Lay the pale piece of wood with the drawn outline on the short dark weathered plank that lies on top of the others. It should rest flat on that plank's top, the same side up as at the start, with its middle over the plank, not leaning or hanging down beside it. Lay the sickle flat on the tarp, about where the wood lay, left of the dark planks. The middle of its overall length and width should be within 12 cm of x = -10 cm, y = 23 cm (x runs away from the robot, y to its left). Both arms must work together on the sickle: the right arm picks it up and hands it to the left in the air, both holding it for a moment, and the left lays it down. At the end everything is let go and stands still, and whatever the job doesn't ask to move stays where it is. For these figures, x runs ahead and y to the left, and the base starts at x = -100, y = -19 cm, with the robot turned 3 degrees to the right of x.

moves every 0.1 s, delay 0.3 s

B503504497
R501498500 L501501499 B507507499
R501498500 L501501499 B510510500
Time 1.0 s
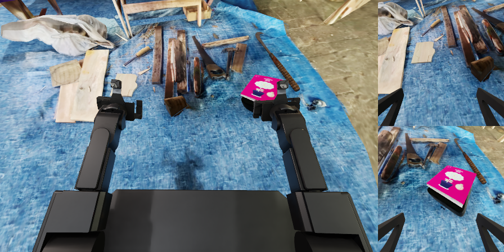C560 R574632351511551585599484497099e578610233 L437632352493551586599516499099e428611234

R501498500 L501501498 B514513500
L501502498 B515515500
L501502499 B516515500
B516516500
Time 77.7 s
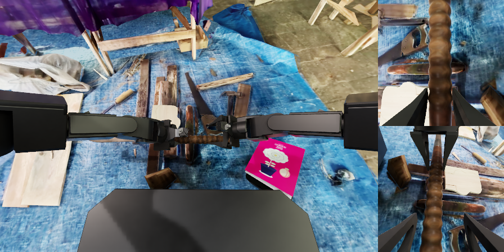C560 R515642320422560518500471596064e603558291 L488652319554581522498527404033e406561293

R510501500 L500493509
R513496497 L499496507
R523487495500501500505 L495499503501499500490
R534482493499503500505 L492501499500498500490
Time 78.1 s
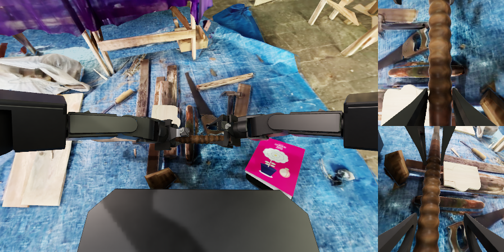C560 R517643321424561520501470596064e604557290 L489650320555580523498529404033e406560293

R537485492497507499500 L479503497498494499490
R530489492495510499500 L464505496497490499490
R517493492496508501500 L464508496497490501490
R514497493497508501500 L464511492496490501490
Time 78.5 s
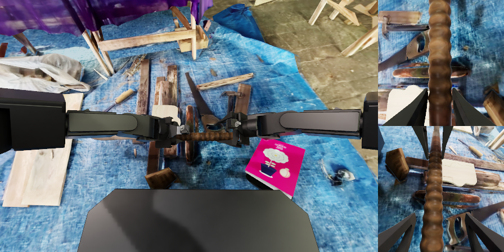C560 R527639321426563523505471596068e610553287 L489648321556579524500530404033e404559292

R515500494495510500500 L468512485494490499490
R518500493494511500500 L464511484494490499490
R514502493496508500500 L471510488496493501490
R514502492496508501500 L468510491497491501490
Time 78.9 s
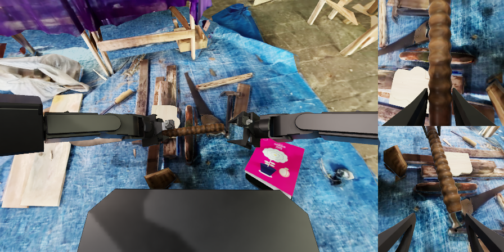C560 R533637320429565528516476596068e616551283 L476648323553579531514528405033e396557287

R515501493495510501500 L468510490496490499490
R520502492494512500500 L463511486495489498490
R514502493496508500500 L468513488496492501490
R513502492496508501500 L468514489496491501490
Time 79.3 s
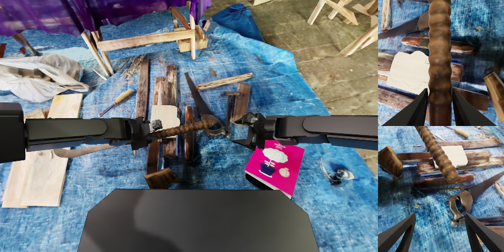C560 R538637320433566534528480594068e619550279 L465648322550579535525525407033e390555282

R516501493495511501500 L468515490496488499490
R520502491494512500500 L464516491496488499490
R522502491494513499500 L454522489495486501490
R520501492494514500500 L452524490495484500490
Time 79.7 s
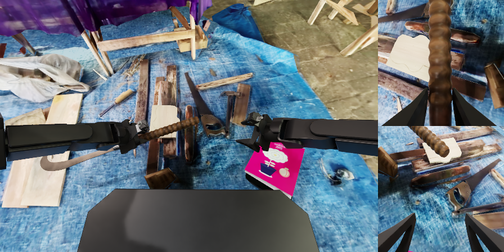C560 R543637320437568539540485590068e622550275 L455649321548579539537522410033e385555277

R516501491495511501500 L460521491497487500490
R518502491494511501500 L459522490497487501490
R520502491493513500500 L459522490496485499490
R519500493495511500500 L462521490496487501490
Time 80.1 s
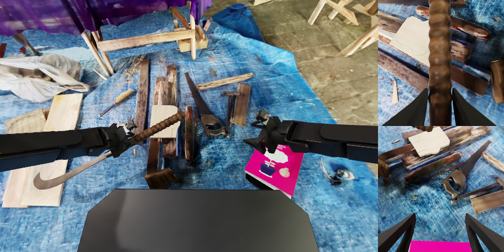C560 R550637319445571545555490583068e625549271 L442654320542579544553518417033e382555272

R517501491495510500500 L457522489496487502490
R518502492494512500500 L455522490496484500490
R516501492495510500500 L459520490496487500490
R512501492497507500500 L457521488496487501490
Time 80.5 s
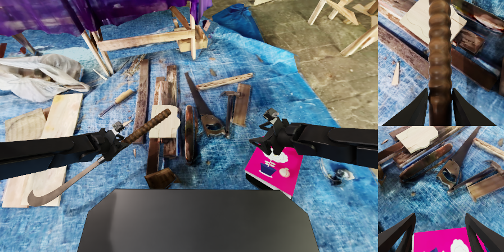C560 R557637318453574548568495573068e628548268 L432658320538579548567513427033e380557268

R510501493497506501500 L453522489496484501490
R507501492497504501500 L458520488497487501490
R507501494498503500500 L457521487496487501490
R505501494 L453521487496485500490
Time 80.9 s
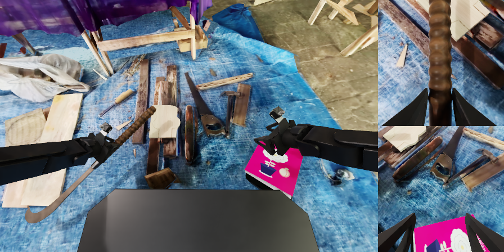C560 R561637318458576550575499566068e629548266 L421663320531579553580508440033e379558265

R503502494 L456519489497488502490
R503502494 L454520487496487502490
R503502494 L454521487495485500490
R503501495 L459519488496487501490
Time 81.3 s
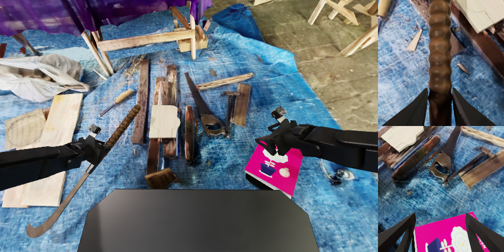C560 R561637318459576550576499565068e630548265 L409668319524579556589506454033e379560262

R502501497 L458521488497487501490
L458522487497485499490
L462521487496488501490
L468525487496490501490
